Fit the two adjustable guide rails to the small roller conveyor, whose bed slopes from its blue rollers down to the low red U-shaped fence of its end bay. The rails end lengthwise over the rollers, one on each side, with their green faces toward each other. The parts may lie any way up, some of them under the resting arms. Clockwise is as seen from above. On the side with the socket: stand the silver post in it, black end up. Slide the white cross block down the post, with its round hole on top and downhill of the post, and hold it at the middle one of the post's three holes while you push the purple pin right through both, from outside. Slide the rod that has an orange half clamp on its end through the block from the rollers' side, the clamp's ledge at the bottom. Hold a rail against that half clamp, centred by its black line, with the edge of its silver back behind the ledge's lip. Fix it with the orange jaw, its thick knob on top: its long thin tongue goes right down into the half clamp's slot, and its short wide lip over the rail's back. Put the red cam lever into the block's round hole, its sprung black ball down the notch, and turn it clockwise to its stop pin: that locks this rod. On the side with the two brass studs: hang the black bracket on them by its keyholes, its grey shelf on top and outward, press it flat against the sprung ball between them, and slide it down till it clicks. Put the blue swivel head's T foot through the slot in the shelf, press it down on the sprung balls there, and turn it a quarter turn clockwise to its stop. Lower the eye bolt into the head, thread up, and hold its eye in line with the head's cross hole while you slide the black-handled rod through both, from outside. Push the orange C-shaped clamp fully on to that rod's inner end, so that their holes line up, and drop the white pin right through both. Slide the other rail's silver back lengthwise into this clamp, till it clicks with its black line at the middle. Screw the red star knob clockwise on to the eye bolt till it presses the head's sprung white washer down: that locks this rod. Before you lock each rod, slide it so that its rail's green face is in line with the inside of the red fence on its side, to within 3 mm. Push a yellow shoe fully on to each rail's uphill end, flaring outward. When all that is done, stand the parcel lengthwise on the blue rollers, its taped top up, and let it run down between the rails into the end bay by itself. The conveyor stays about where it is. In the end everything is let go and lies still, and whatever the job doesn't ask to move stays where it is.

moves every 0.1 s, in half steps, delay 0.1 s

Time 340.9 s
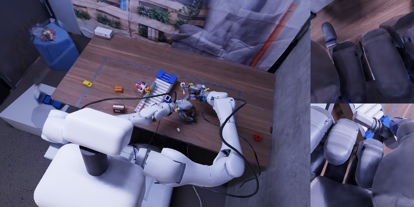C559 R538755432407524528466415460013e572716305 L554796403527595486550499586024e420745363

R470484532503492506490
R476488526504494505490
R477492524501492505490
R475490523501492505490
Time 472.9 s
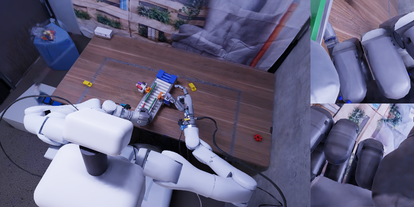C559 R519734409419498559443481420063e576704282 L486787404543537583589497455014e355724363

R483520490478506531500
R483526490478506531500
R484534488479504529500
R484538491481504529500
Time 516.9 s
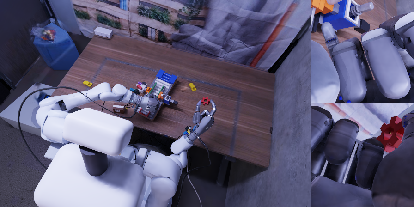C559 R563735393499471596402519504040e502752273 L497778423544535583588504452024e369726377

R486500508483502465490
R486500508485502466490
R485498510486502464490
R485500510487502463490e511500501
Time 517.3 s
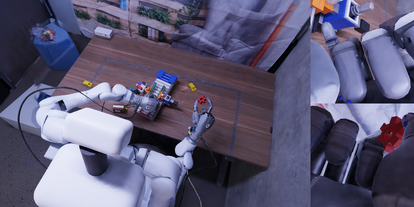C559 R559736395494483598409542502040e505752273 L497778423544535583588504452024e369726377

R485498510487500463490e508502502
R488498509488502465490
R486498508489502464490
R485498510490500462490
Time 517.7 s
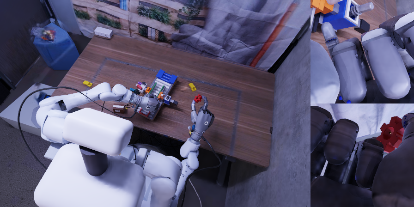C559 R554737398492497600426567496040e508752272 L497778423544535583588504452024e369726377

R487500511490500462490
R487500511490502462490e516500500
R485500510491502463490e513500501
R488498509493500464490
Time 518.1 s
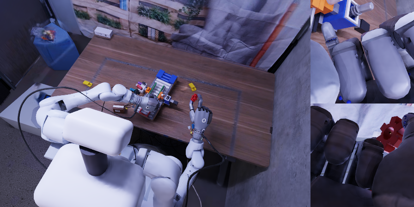C559 R551738400492507599444582490040e512752271 L497778423544535583588504452024e369726377

R487498511492500461490
R487500511492500461490
R485500510494500462490
R485500510495500460490
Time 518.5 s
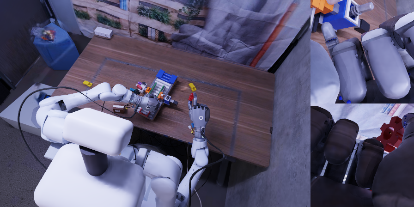C559 R548739402495515599467593484040e517751270 L497778423544535583588504452024e369726377

R484500512495498460490
R484500512494498462490
R484500512495498460490
R482502511495498460490
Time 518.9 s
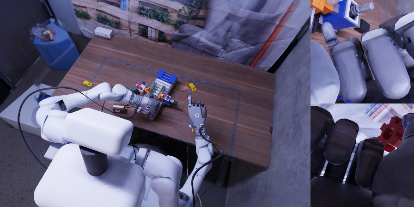C559 R544741405500521598497598479040e523750269 L497778423544535583588504452024e369726377

R482502511497498461490
R480504511497496461490e543484490
R480504511497496461490e550480489
R476510509495494460490
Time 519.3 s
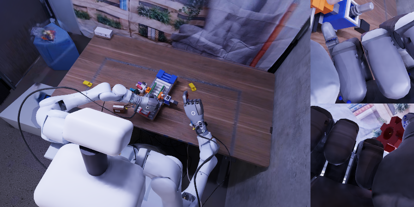C559 R542742407505523597524594476040e529748268 L497778423544535583588504452024e369726377

R474512508495494460490
R478508510497494461490
R480506511498492462490
R480506511498492462490e554472498
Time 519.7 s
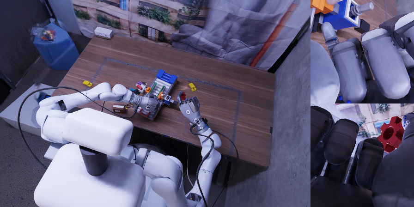C559 R538745409508525597550583474040e537744267 L497778423544535583588504452024e369726377

R478506510499492461490e558466499
R474514508499490461490
R474516508498488462490
R477510512500488463490
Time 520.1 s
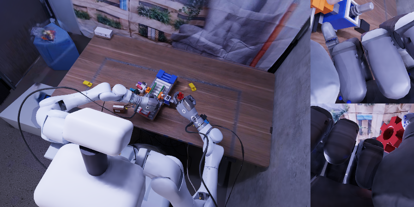C559 R534748411509523597572565477040e547739267 L497778423544535583588504452024e369726377

R477506512500488463490e552464514
R478510510500486463490e557458514
R477514508501484462490
R476514509501486462490
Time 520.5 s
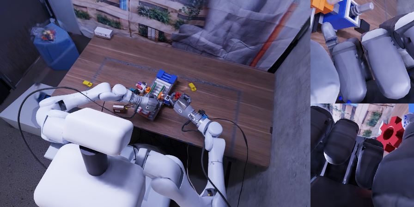C559 R531750413507521597588544484040e556733270 L497778423544535583588504452024e369726377

R474510508500486463490
R476510509501486466490e544458523
R482508508502488471490e543456522
R485510505500490475490
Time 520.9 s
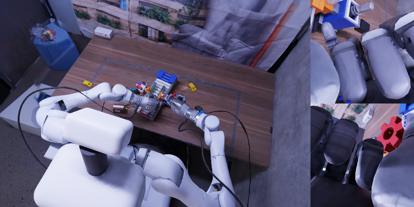C559 R527753415503519598597521492040e563727274 L497778423544535583588504452024e369726377

R484508504500490479490
R485506505500490479490
R485506505500492479490
R487504506501492482490
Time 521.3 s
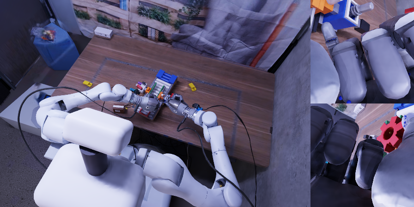C559 R525755415500519598600506499040e567722277 L497778423544535583588504452024e369726377

R491502504500496491490e515482511
R495500501e510484506
R496500500
hold
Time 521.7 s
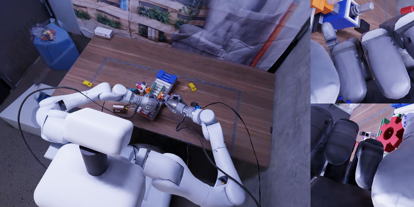C559 R524756416499519598600500501040e569719279 L497778423544535583588504452024e369726377

hold
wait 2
R481502517501496494490
R469506531500494488490
R465504533500496488490
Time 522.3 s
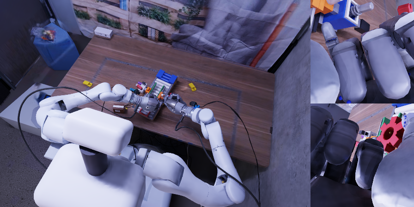C559 R522757418499519598600497502040e569720281 L497778423544535583588504452024e369726377

R473500526502496492490
R481508517
R489516512
R492518509
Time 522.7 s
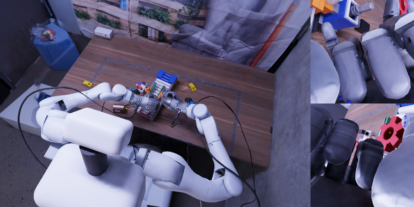C559 R517758422497518598600492504040e569722287 L497778423544535583588504452024e369726377

R494516510e500502512
R495514509e501500510
R496514507
R496514507
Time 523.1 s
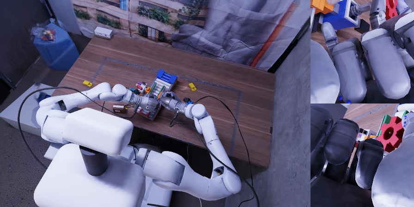C559 R516761424497519598600492504040e568723289 L497778423544535583588504452024e369726377

R496512507
R498506503
hold
hold
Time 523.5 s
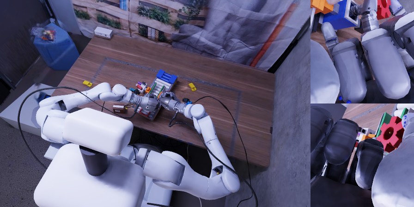C559 R515762425497519598600492505040e568724290 L497778423544535583588504452024e369726377

hold
R504502500502502501490
R507502499504504505490
R506504497
R504506498
hold
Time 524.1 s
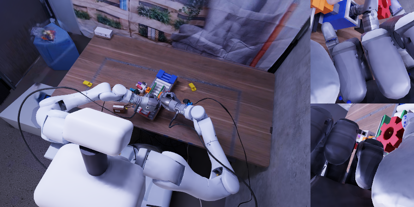C559 R516762425498517599600494503040e567725289 L497778423544535583588504452024e369726377

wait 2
R500502500
R500504500499502502490
R500506500
R501506498
R501506498
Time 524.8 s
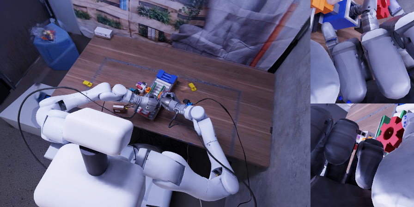C559 R516763425499517599600495502040e567725289 L497778423544535583588504452024e369726377

R500508500
R500508500
R498508499
R498506499
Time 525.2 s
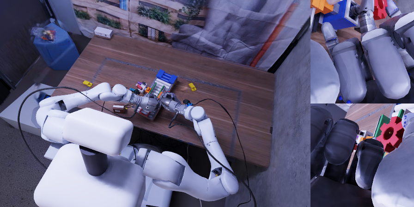C559 R516764425499517599600495502040e567725289 L497778423544535583588504452024e369726377

R498508499
R500508500
R500506500
hold
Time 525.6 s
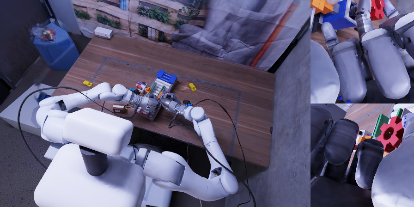C559 R516765425499517599600495502040e566726289 L497778423544535583588504452024e369726377

hold
hold
R500506500503500499490
R503510499
R502512497
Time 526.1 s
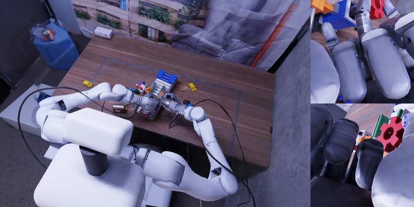C559 R516765425499516599600495502039e566726289 L497778423544535583588504452024e369726377

R501510498
R500508500
R500508500
R500506500
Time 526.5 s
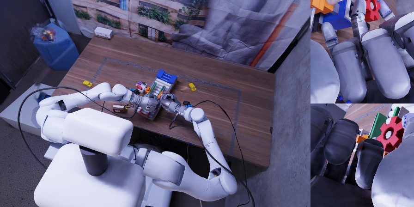C559 R516767425499516599600495502039e566726288 L497778423544535583588504452024e369726377

hold
hold
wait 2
L486484504
L471466506
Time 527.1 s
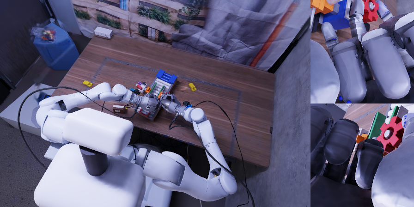C559 R516768425499516599600495502039e566727288 L497778423544535583588503452024e368725377

L465438512500496500505
L464422514496494502505
L483402513494488503515
L497388517491484504513
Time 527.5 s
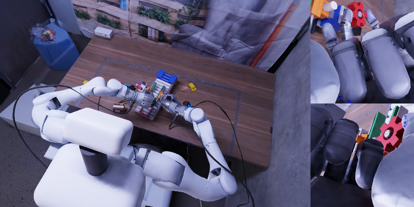C559 R516768425499516599600495502039e566727289 L491767423540540582589503455031e365720379

L512384511490486501516
L514388515493486501511
L513400514493486501514
L512406511493488501510e533454551
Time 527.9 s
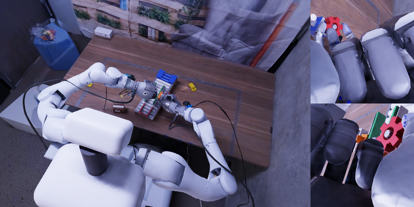C559 R516768425499516599600495502039e566727289 L491748424530549582594502465051e371716386

L512410511493486501510e526440552
L508414514494486503507
L511416513490484506500
L515410511485480505500
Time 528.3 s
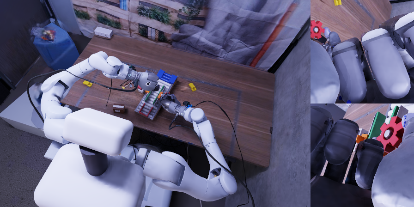C559 R516768425499516599600495502039e566727289 L492734424522555581596501473063e376708394

L516410512484476504500
L516412512481476505500
L516428509478474506500
L517440510478472506500
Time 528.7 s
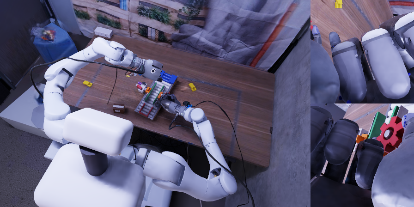C559 R516768425499516599600495502039e566727289 L494717425505569572600503491063e384694403

L518458505477474508500
L519466504477474508500e531440518
L517476503477472508500e524440514
L512482507477472508500
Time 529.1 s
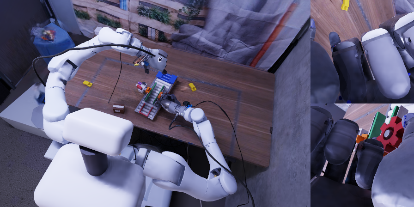C559 R516768425499516599600495502039e566727289 L497709425488581558599508509063e391684407

L513492505477472508500
L516500504475472507500e524458507
L516508500474474508500e520456505
L512512507476472509500
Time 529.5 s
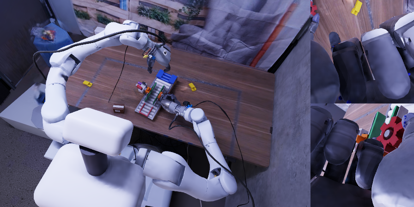C559 R516768425499516599600495502039e566727289 L499708426476588541596515525063e396677408

L513524505476472509500
L515534502474474508500e520480502
L513546501474474508500e515480502
L509554508477472508500
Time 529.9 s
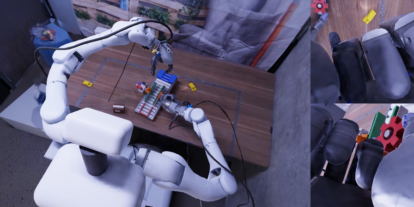C559 R516768425499516599600495502039e566727289 L502713426465592519589526539063e400673409

L511566504475472507500
L513574501474474508500e522510501
L508552498483484506500e513494501
L505552503487486506500
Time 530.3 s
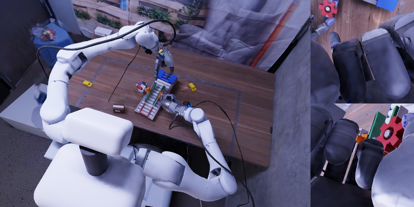C559 R516768425499516599600495502039e566727289 L504725427459591495578538549063e404674409

L510556503485482505500
L509566500484482504500
L507558495486486504500e514510499
L506546497489488503500e512500500
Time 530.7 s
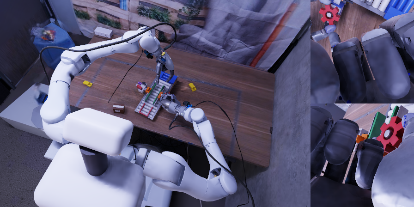C559 R516768425499516599600495502039e566727289 L506736428457588480570546554063e407677409

L503536502493492505500
L502526504494494503500
L504522500495494501500
L504520498496496500500
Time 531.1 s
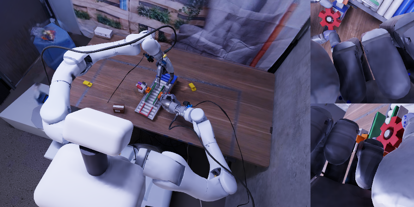C559 R516768425499516599600495502039e566727289 L506743428457586473566551555063e409678409

L504518498496496500500
L503516499495496501500e507492499
L503516499496496502500e509490500
L501514503
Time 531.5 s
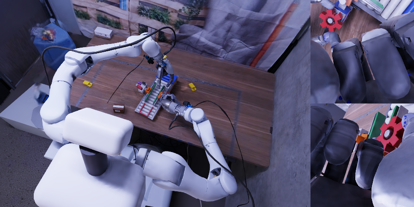C559 R516768425499516599600495502039e566727289 L506746428457585468564553555063e409679409

L504506500
L503502499
hold
hold
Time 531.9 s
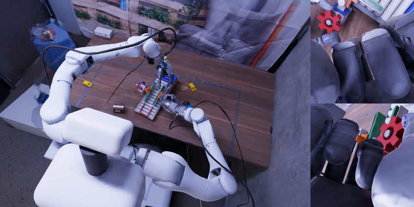C559 R516768425499516599600495502039e566727289 L507747428457584468563554556063e410678409

hold
R500500500503516502490
R498500499505532503490
R492502491501538505490
R492502491501538505490
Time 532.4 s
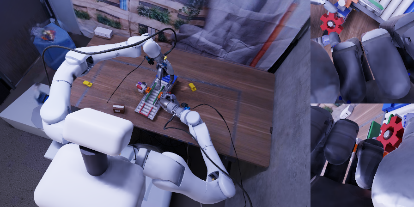C559 R517768426514514598599496486039e563729285 L507747428457584468563554556063e410678409

R492500493502538504490
R491500495502538504490
R490500494503538506490
R487500495503538506490
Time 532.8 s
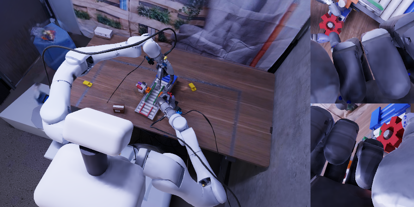C559 R518768425541512590591499458039e555736281 L507747428457584468563554556063e410678409

R487502495501538505490e451538509
R487502495501536505490e451536518
R487500499501536505490
R488500500503536506490
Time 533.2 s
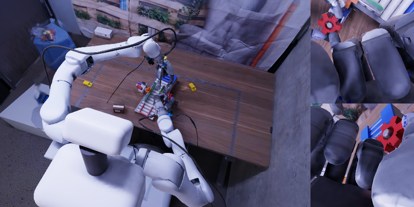C559 R517768425565512575576502435039e544745282 L507747428457584468563554556063e410678409

R488500500503538506490e436532535
R491504500501538505490e443526543
R486502504502536504490
R486502504502536504490
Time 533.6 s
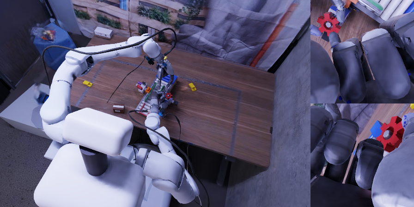C559 R517768424581513557557506418039e532751288 L507747428457584468563554556063e410678409

R490502501501522503490e465508533
R492502502499506502490e501500519
R500498504
hold
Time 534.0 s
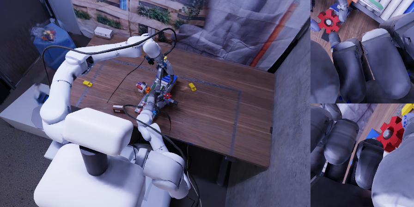C559 R516768425589514543542508410039e523753294 L507747428457584468563554556063e410678409

hold
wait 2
R501500498500500500518
R501500498500500500518
R500500500500500500515
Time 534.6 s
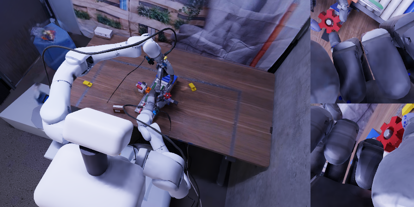C559 R516768425589514543543508410039e524753294 L507747428457584468563554556063e410678409

hold
hold
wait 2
R501502503500486500500
R504506505499470497500
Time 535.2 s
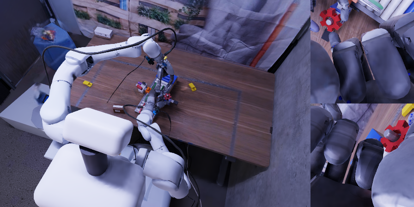C559 R515768425588515545545508411051e526752294 L507747428457584468563554556063e410678409

R513502501499466495500
R513498498499466495500e594462477
R508498498499466495500e592456481
R511496501497466494500
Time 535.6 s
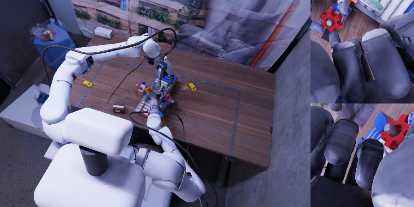C559 R515769425577514563562506422051e539748289 L507747428457584468563554556063e410678409

R511496501497466494500
R511496501499466495500
R509498500500482496487
R511498501499496497487
